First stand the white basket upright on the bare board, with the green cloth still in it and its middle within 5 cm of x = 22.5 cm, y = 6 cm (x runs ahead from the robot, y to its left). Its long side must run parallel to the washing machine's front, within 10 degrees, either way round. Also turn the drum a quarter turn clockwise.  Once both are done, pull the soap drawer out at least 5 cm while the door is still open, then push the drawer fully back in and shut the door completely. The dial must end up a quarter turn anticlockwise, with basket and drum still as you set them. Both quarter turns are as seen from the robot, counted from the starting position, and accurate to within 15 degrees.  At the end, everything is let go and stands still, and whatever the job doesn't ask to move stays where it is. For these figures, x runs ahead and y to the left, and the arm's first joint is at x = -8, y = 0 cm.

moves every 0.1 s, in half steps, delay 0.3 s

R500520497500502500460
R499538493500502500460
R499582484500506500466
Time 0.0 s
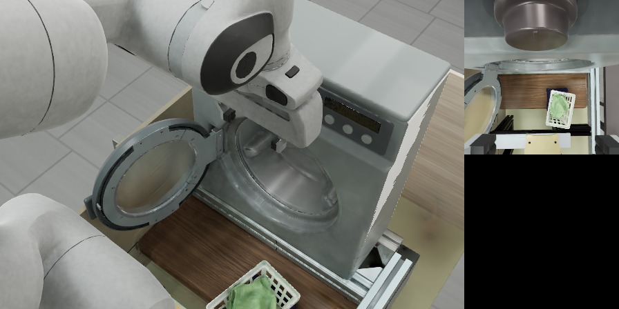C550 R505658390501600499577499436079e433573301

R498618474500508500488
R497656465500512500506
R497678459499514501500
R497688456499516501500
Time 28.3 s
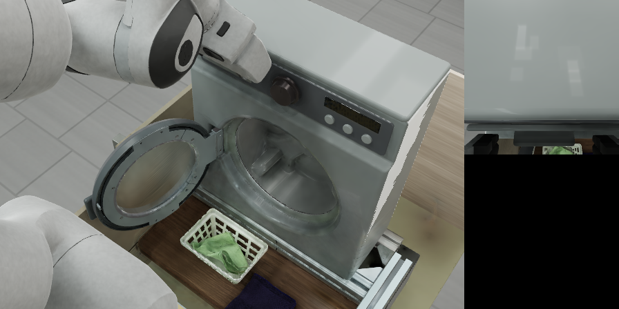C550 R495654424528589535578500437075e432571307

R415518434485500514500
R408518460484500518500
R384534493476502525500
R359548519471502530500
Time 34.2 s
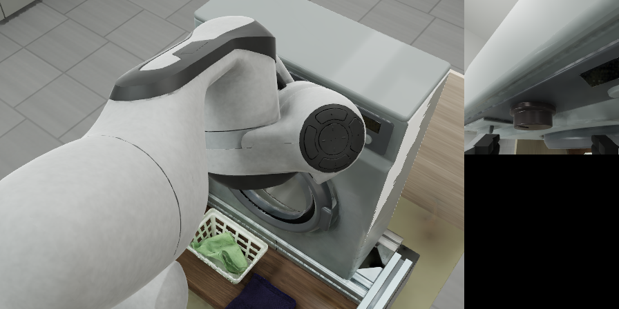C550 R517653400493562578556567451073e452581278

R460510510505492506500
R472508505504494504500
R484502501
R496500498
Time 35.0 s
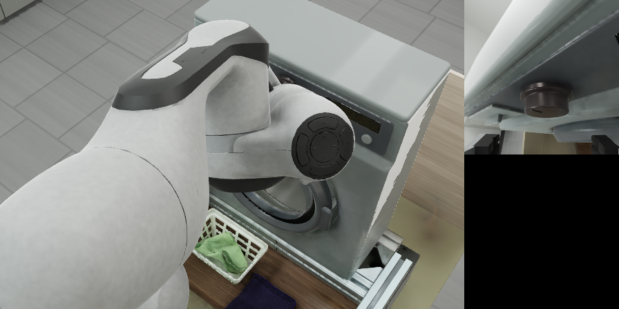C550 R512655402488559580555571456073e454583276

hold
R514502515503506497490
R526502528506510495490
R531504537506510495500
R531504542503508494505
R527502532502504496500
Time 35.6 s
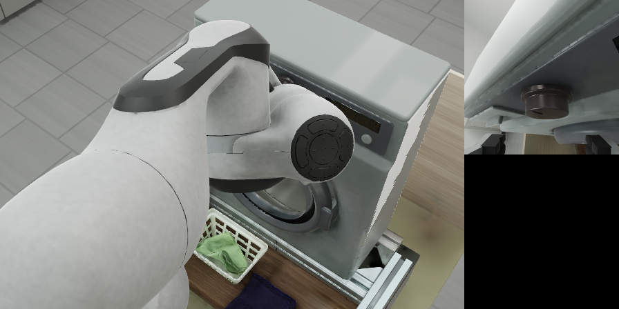C550 R513654403490557581555571456059e456583276

R523500522
R518500513e510482526
R515498508e502484523
R514498506
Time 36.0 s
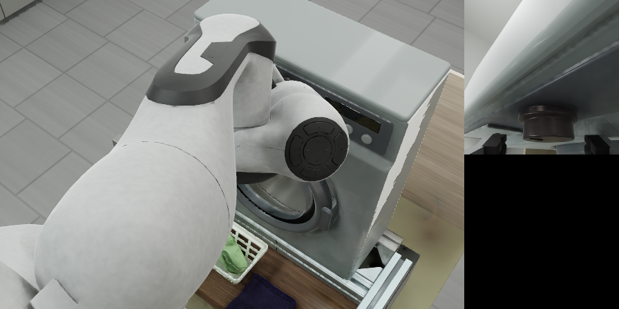C550 R515655407493555583555572457062e464583276

R511498506
R505498506
R501500504
R497500503
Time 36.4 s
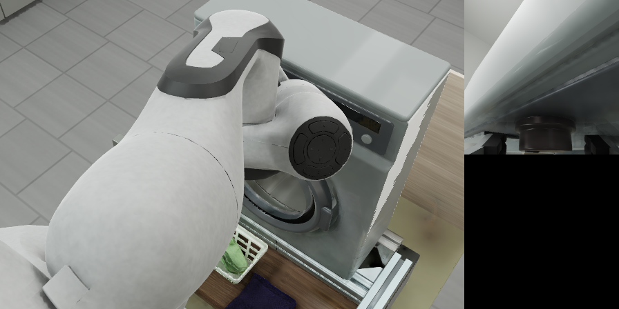C550 R517655407494555583555571456062e465582278

hold
hold
hold
hold
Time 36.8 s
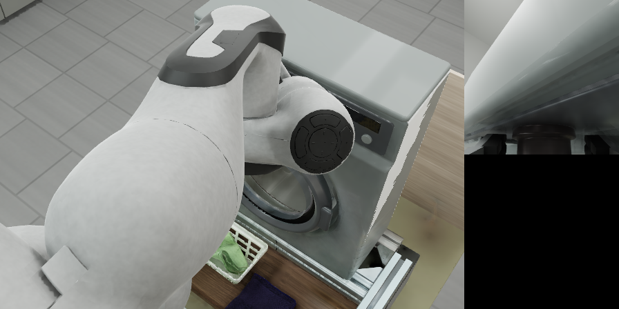C550 R517655408495556582555570455062e465581280

R500500500501500501495
R500500500501500501495
R499500501500500500495
R500502500500500500495
R500502500500500500495
R501502499500500500495
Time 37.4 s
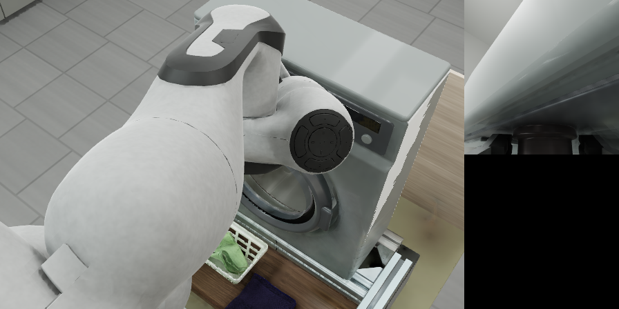C550 R517655408495556582555571455055e465581280

R501502499500500500495
R501502499500500500495
R501502499495500494505
R501502499491500487500
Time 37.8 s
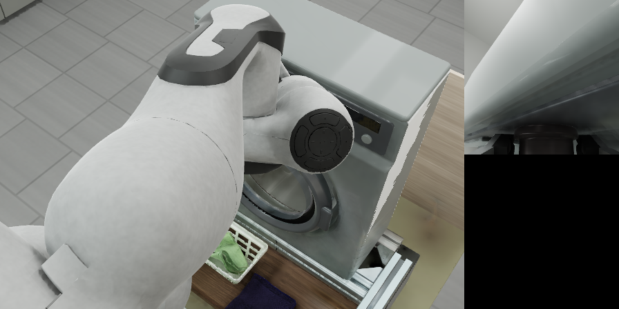C550 R517655408494556583555571456049e465581280

R503504497478500474500
R503504497468500459500
R504506496458500449500
R504506496453500443500
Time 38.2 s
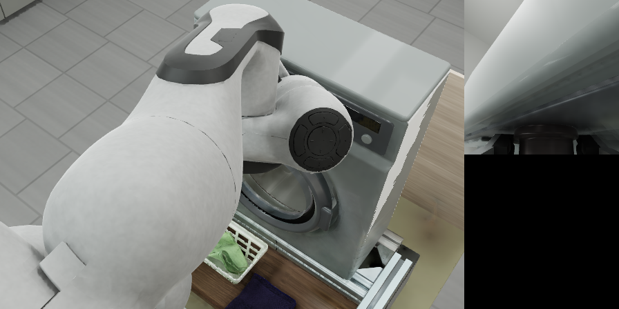C550 R517655408496558581557568454049e462579282

R506506495451500442500
R506504495450500440500
R507504496450500440500
R507504496453500440500
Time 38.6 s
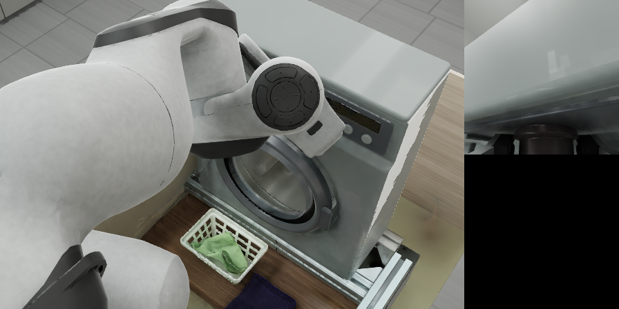C550 R517655408513572568571541443049e450574292

R509504495453500440500
R509504495453500440500
R509502495453500440500
R509502495453500440500
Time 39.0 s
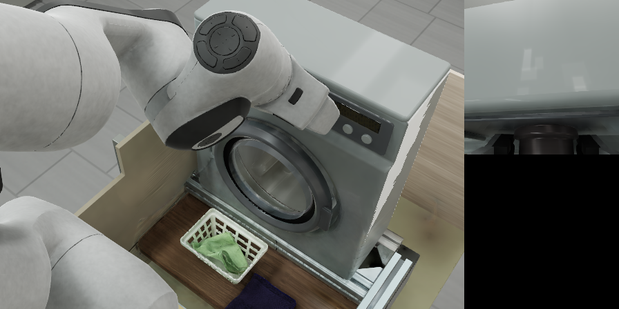C550 R518655408535579550578505438049e432572306

R509502495453500440500
R509500495451500439500
R509500495454502442500
R507500493455502443500
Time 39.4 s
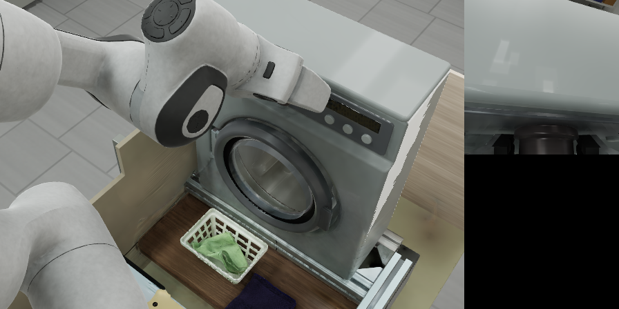C550 R518655407554577534576473440049e416576318

R507500493462502453500
R507500493470502462500
R506500495480502475500
R506500495486502485500
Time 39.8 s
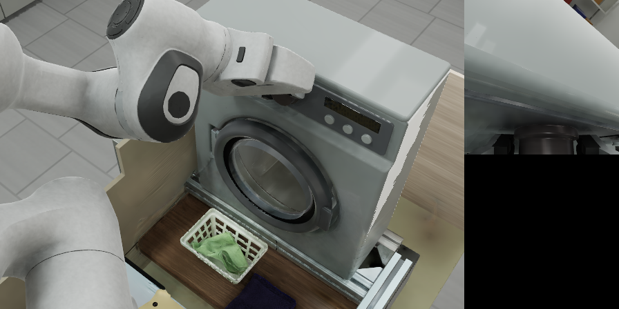C550 R519655407575563518563440451049e399587331

R506500495490502490500
R506500495493502493500
R506500495493502493500
R506500495493502493500
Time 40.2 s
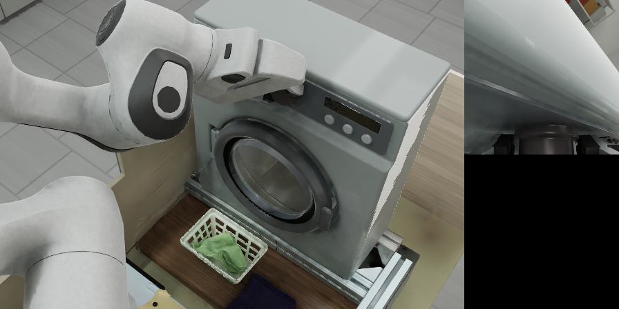C550 R519655407580558515558432454049e393593335

R506502495495502494500
R506502495496502496500
R506502495
R506502495
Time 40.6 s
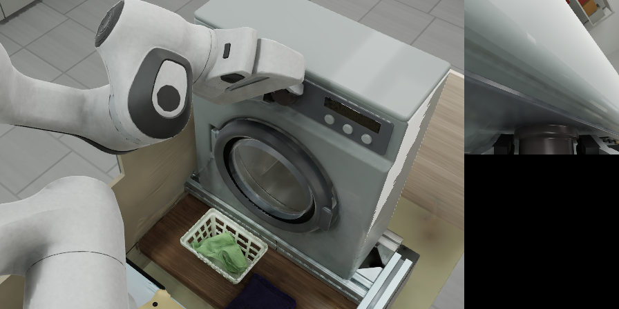C550 R519655407581557514557431455049e393594335

R506502495
R506502495
R506502495
R502502490499504501519
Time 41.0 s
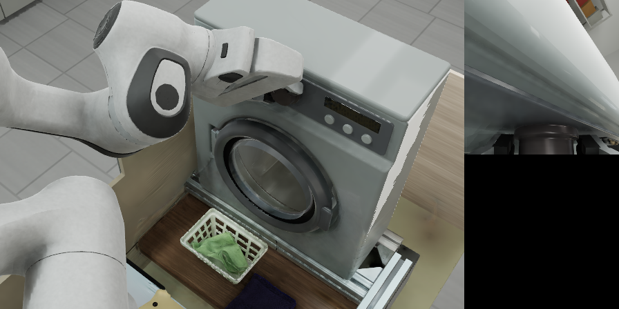C550 R519655407582556514555429456049e392595336

R498502486499504501519
R490498477497508506513
R478494471495510507500
R461492455490518512500
R444494443482524516500
R445508431481526518500
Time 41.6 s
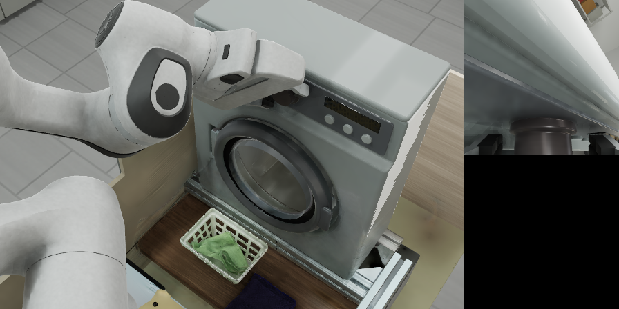C550 R520655405582557510555428456068e391596335

R455520425482524519500
R470528435488520517500
R482532443492514515500
R487526463497508511500
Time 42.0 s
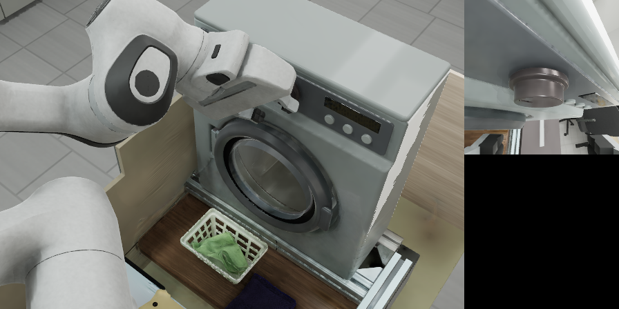C550 R514656396578562493554428457067e388599327

R487520480501504510500
R486512491504500507500
R486510497504498507500
R486510497505498506500
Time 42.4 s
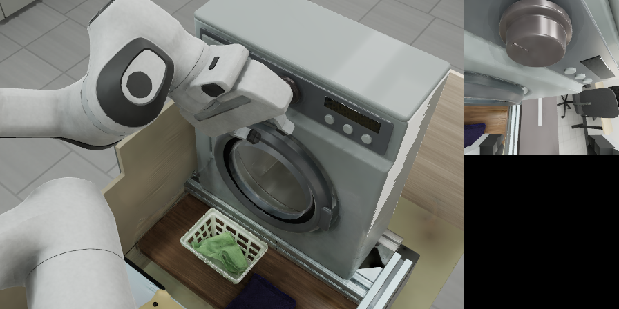C550 R513659388574564482553427457067e387600323

R486510497505498506500
R486510497505498506500
R490506498503498506500
R494502497
hold
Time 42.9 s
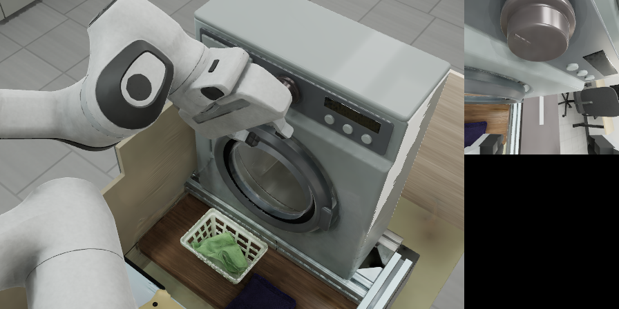C550 R512659388574565482554428456067e387600323

hold
hold
hold
hold
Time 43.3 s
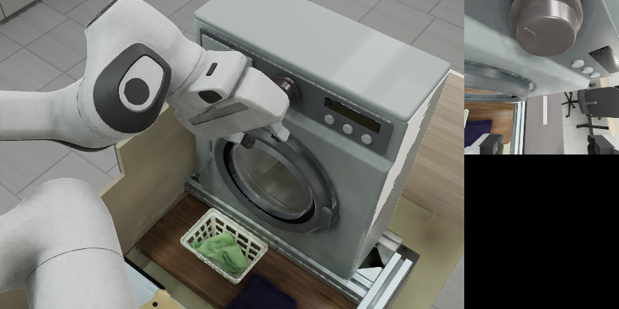C550 R511660388572567484556430456067e388600320

hold
hold
hold
hold
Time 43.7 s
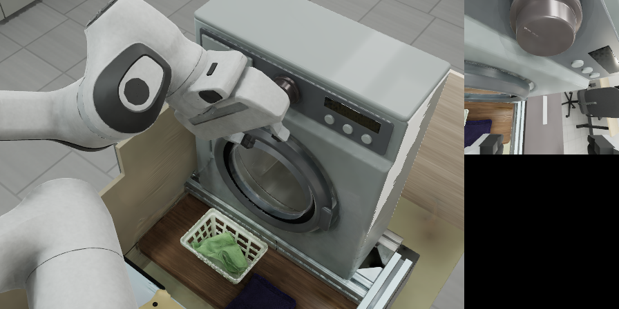C550 R511660388572567484556429456067e387600320

hold
hold
hold
hold
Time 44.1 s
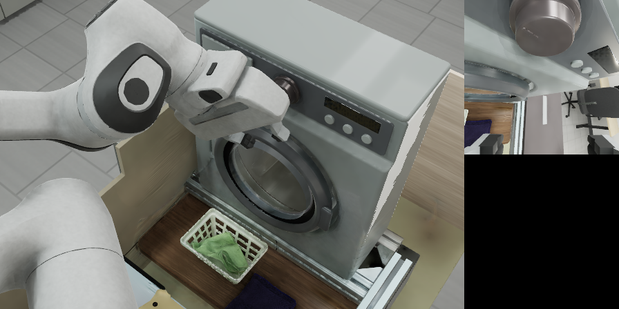C550 R511660388572567484556429456067e387600320

hold
hold
hold
hold
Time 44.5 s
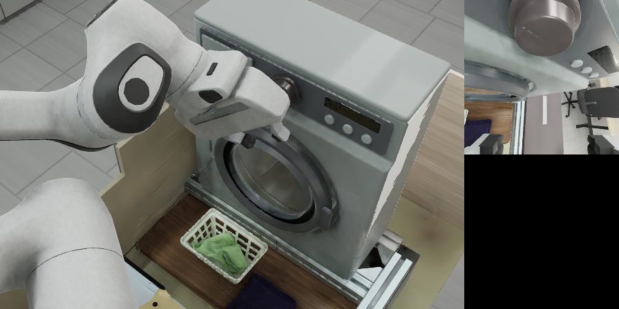C550 R511660388572567484556429456067e387600320

done
